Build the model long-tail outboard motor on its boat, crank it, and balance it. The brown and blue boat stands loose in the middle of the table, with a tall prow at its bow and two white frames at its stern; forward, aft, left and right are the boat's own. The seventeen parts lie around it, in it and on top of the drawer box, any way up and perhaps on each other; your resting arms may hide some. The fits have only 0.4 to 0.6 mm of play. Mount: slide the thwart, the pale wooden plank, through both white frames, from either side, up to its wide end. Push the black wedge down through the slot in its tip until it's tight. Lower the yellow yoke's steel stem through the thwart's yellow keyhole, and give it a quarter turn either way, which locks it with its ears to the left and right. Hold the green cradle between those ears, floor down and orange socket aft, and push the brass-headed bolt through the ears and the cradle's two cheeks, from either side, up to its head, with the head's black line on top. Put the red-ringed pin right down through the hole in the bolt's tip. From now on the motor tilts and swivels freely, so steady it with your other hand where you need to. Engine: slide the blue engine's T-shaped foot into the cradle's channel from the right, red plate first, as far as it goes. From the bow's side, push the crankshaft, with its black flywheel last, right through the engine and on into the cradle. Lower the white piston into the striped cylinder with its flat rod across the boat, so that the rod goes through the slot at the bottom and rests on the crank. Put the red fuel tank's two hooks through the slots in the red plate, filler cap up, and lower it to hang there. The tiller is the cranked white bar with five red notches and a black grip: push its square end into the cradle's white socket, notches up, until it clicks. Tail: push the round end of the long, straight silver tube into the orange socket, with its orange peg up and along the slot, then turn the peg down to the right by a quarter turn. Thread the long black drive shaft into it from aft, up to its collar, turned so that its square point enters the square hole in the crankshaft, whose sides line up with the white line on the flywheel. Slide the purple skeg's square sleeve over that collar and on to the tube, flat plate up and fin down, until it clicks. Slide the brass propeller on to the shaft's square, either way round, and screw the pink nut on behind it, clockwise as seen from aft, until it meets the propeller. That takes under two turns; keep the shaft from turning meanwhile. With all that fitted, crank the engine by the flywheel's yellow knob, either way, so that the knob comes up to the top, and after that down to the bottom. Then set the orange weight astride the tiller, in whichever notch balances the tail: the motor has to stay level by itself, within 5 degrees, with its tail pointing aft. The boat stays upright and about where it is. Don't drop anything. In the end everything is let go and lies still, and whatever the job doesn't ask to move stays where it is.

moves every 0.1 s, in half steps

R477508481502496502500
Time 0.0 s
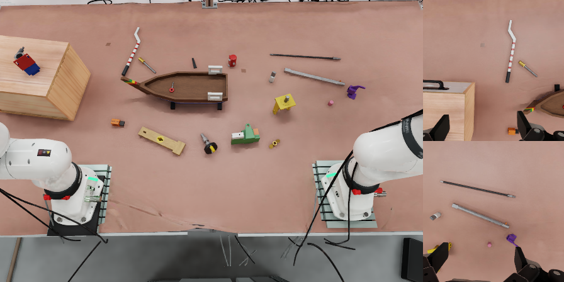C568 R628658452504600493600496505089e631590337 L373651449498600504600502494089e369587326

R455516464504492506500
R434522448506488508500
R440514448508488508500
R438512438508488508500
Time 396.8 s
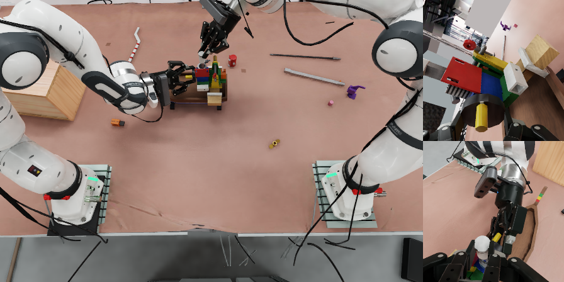C568 R490686410444573461446504584022e605601352 L481716413589522541502586449056e391596341

R494506506
R494504506
R492504506
R492504506
R492504506
R492502506
R492502506
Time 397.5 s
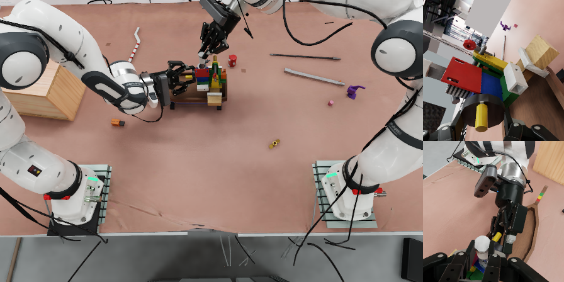C568 R490687410444573461446504584022e605601352 L481716413589522541502586449056e391596341

R494502506
R494502504
hold
hold
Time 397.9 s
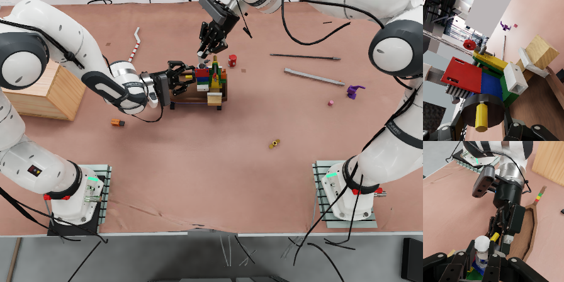C568 R489687411444572460446504584022e604602353 L481716413589522541502586449056e391596341

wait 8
R502500498
R502502498
R504506498
R504508498
R504512498
R504514498
R504518498
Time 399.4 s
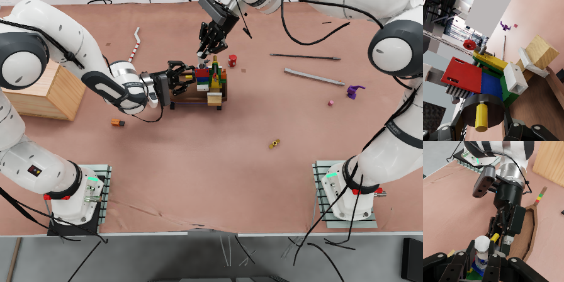C568 R489688411444572460445503584022e604603353 L481716413589522541502586449056e391596341

R504522500
R504524500
R502526500
R502526502
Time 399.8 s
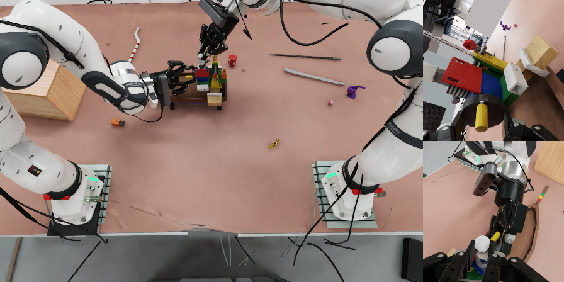C568 R489689410444572459445504583022e604603354 L481716413589522541502586449056e391596341

R502524502
R500524502
R500522502
R500520502
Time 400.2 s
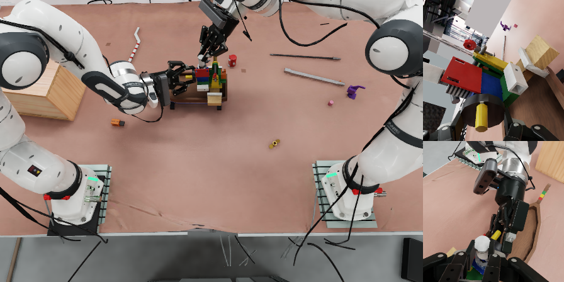C568 R489691410444572459444504583022e603604354 L482716413589522541502586449056e391596341

R500520502
R500518502
R500516502
R500514502
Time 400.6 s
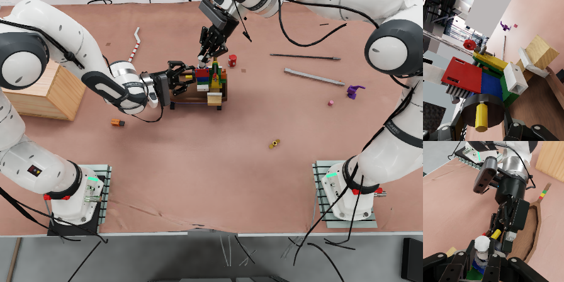C568 R489692410444572459444504583022e603604355 L482716413589522541502586449056e391596341

R500514502
R498510500
R498506500
R496500498
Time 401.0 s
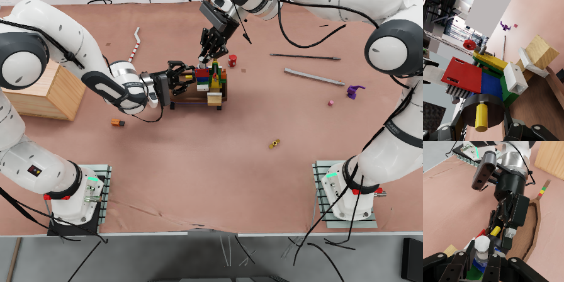C568 R489694411444573460445504584022e603604355 L481716413589522541502586449056e391596341

R496496498
R496496496
R496496496
R498496496
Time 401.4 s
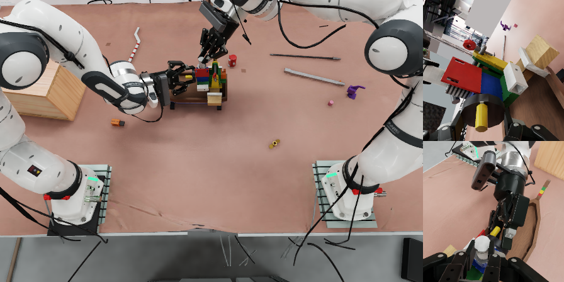C568 R489694411444573460445504584022e603604355 L481716413589522541502586449056e391596341

R498496498
R500494500
R500494500
R500496500
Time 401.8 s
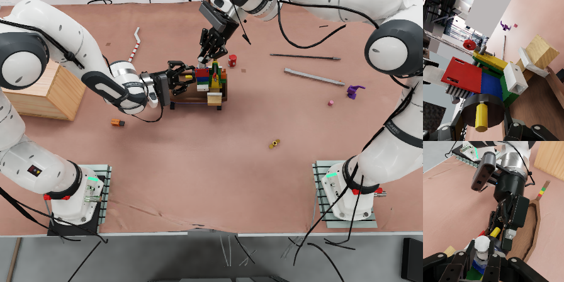C568 R489694411444573460446504584022e603604355 L481716413589522541502586449056e391596341

R500496500
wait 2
R502498500502500500490
R504498502
hold
R504502500
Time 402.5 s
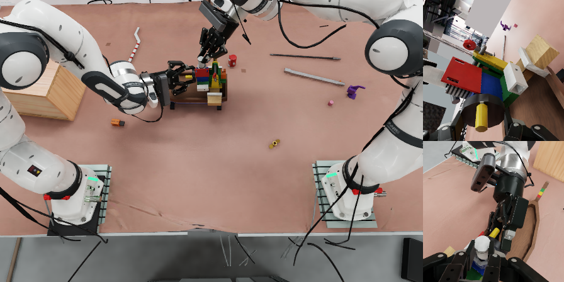C568 R489694411443572461445503584022e603604354 L481716413589522541502586449056e391596341

R504504500
R504506500
R504506500
R504506500
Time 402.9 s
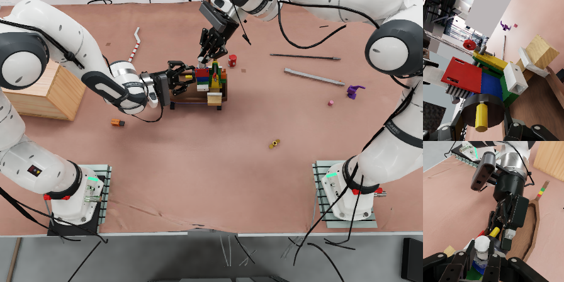C568 R489694411443573461446503584022e603604354 L481716413589522541502586449056e391596341

R502504500
R502504500
R502504500
R502506500
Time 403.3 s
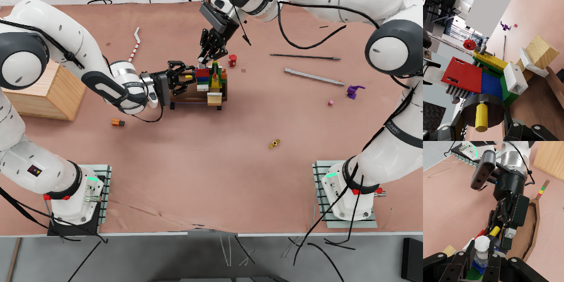C568 R489695411443573461446503584022e603604354 L481716413589522541502586449056e391596341

R500504500
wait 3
R500504500
R500506500
R500508500
R500510500500500502490
R500512500
R500512500
R500510500
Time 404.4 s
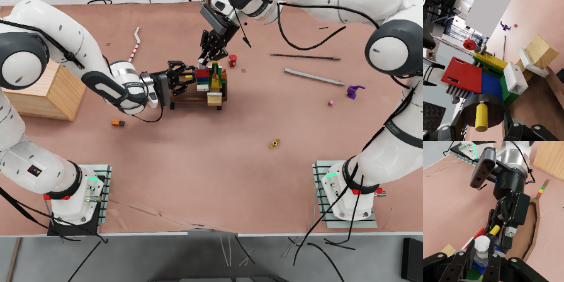C568 R489697411443573462446502584022e603604354 L481716413589522541502586449056e391596341

R500510500
R500510500
R500510500
R500510500
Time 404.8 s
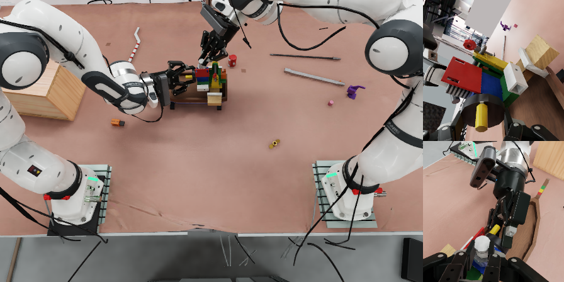C568 R489697411443572462446502584022e603604354 L482716413589522541502586449056e391596341

R500510500
R500512500
R500512500
R498510500
R498510502
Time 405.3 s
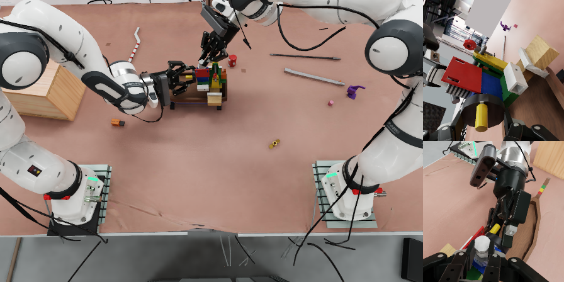C568 R489698411443572462446502584022e603604354 L482716413589522541502586449056e391596341

R498510502
R498508502
R498508502
R498506502
R498504502
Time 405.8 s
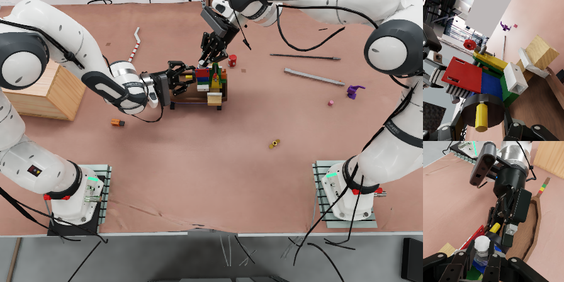C568 R490699411443572462446502584022e603604355 L482716413589522541502586449056e391596341

hold
hold
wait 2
R498496500
R498496500
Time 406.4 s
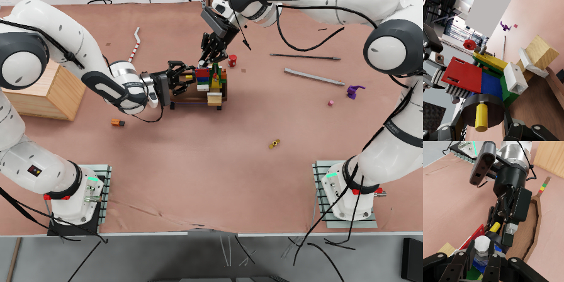C568 R490699411443572461446502584022e603604355 L482716413589522541502586449056e391596341

R498496500500500500514
R498496500500500500508
R498496500500500500508
hold
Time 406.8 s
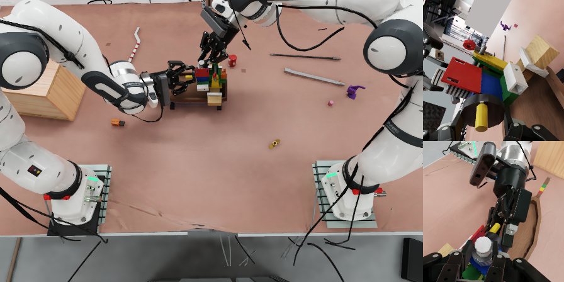C568 R489699411443572461446502584031e603604355 L481716413589522541502586449056e391596341

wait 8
R504498500
R506494502
R510486504
R512480506
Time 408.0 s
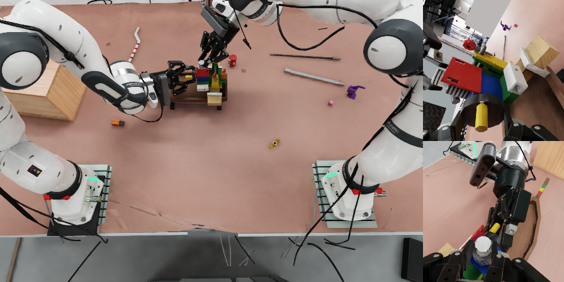C568 R490698411442572461446502584030e603604355 L481716413589522541502586449056e391596341

R518470511
R522462511
R530452513
R535444515
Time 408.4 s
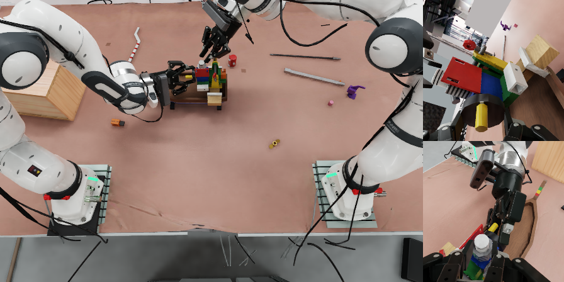C568 R491694413442571460446502584030e605604355 L481716413589522541502586449056e391596341

R539434515
R543426518
R561452528502506500537
R575478539500514504537
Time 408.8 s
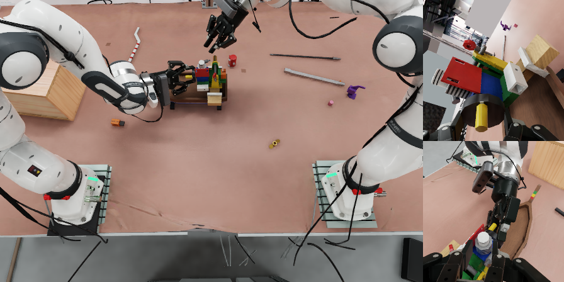C568 R495686417441570460446502584031e607602354 L481716413589522541502586449056e391596341

R588502545498518508536
R571510529498516508524
R571520523500514510512
R567524520500512510500
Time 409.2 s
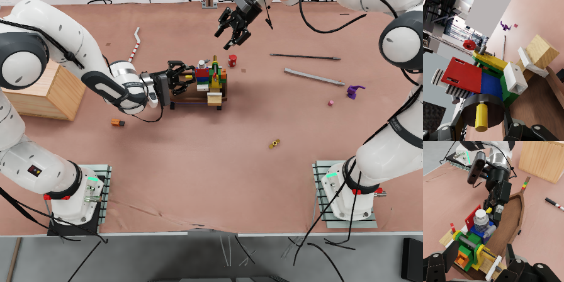C568 R507688425435567464453502588067e612601355 L481716413589522541502586449056e391596341

R573528527502514510500
R563522522502512508500
R563526526504512508500
R561532530504512508500
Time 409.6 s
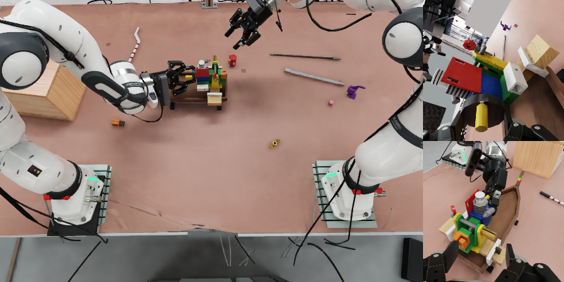C568 R516693430431564466457502590067e615601356 L481716413589522541502586449056e391596341

R565540534502512510500
R553536530502512508500
R549544534502512508500
R547552538502510510500
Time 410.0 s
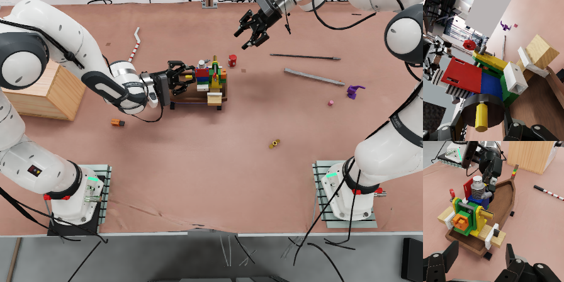C568 R525698435428562469461502592067e618602359 L481716413589522541502586449056e391596341

R548560544502512510500
R539554537502510508500
R537558539502510508500
R535562543502510508500
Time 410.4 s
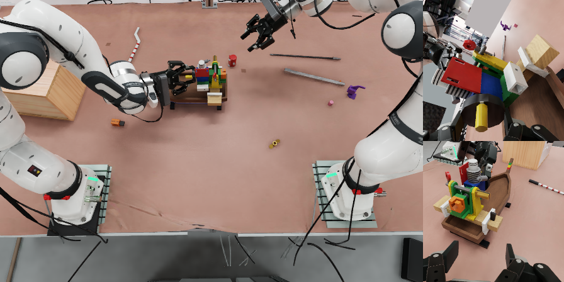C568 R532707440425559470465502594067e620606363 L481716413589522541502586449056e391596341

R534566551502512510500
R526556549504510508500
R522562553504510508500
R518568555504510508500
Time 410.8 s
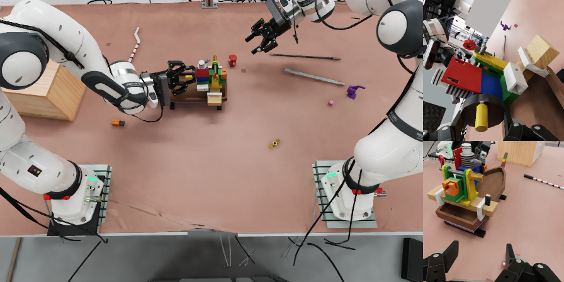C568 R537716445422556472468502595067e621611369 L481716413589522541502586449056e391596341

R518576559504512508500
R514566551504510506500
R510572552504510506500
R504574552504510506500
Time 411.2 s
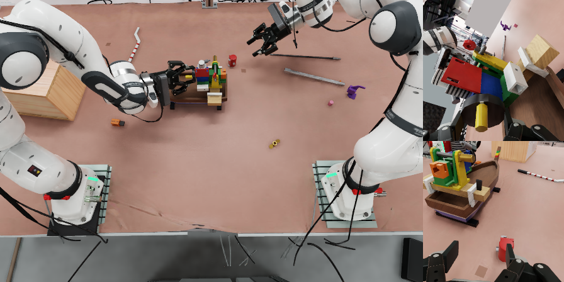C568 R540726451419553475471502596067e623618375 L481716413589522541502586449056e391596341

R502576552504510506500
R500572548504510506500
R501552538504508504500
R491542530504506504500
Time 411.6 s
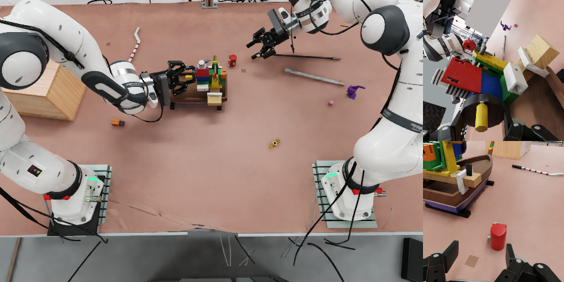C568 R541735455417551476474502597067e623626381 L481716413589522541502586449056e391596341

R483532523504506502500
R477528519506506502500
R475526515506504500500
R476526513506504500500
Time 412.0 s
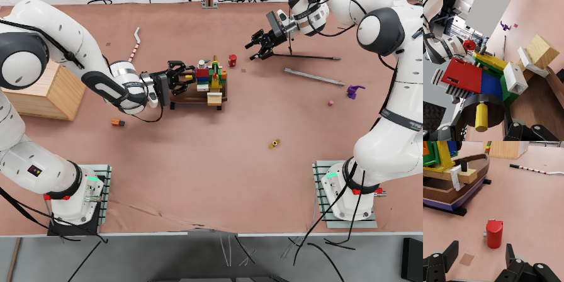C568 R539738456416549477475503597067e623629382 L481716413589522541502586449056e391596341

R476526511506504498500
R478526511506504498500
R478528511506504498500
R480526513506506500500
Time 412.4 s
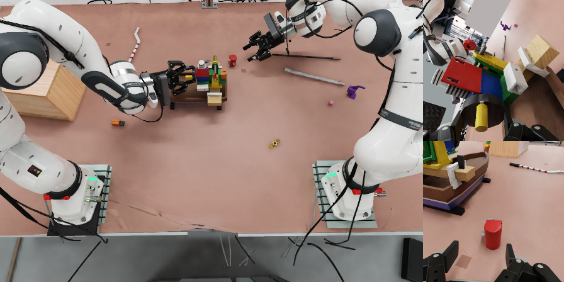C568 R537740456416549477475503597067e622631383 L481716413589522541502586449056e391596341

R484522513506506500500
R488516512506504500500
R492512510506504498500
R492510510506504498500
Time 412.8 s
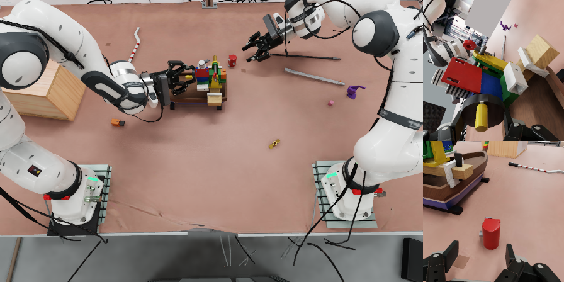C568 R536742457416549477475502597067e621632384 L481716413589522541502586449056e391596341

R492508510506504498500
R492508510506504498500
R494508506
R496508502
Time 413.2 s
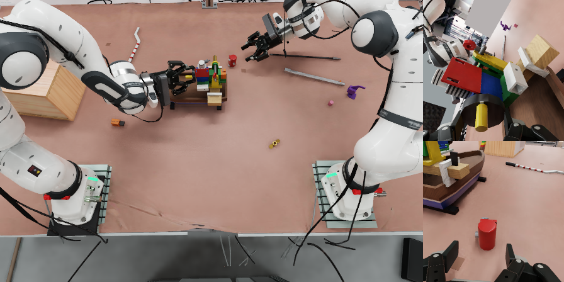C568 R535742458415549480477501597067e621632384 L481716413589522541502586449056e391596341

R500506498
R504506498
R506502498
R506500498
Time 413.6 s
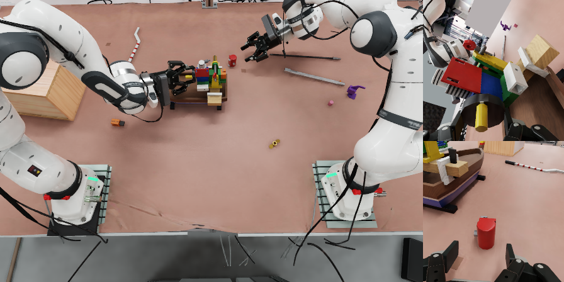C568 R535743458416550480477500597067e620632384 L481716413589522541502586449056e391596341

R504500496
R500498496
R500498494
R500498494
R500498496
R500496496
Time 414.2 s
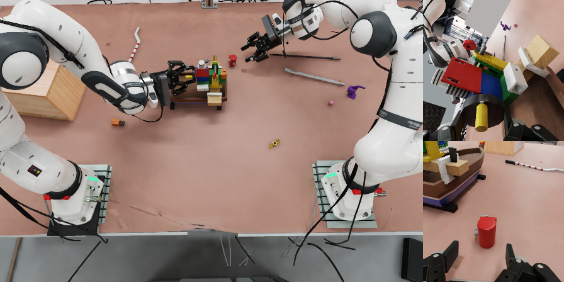C568 R535743458416550480477500597067e620632384 L481716413589522541502586449056e391596341

R500496498
R500496498
R502496498
R486504492500502500500
R470512487500506500500
R461520485
R456524486
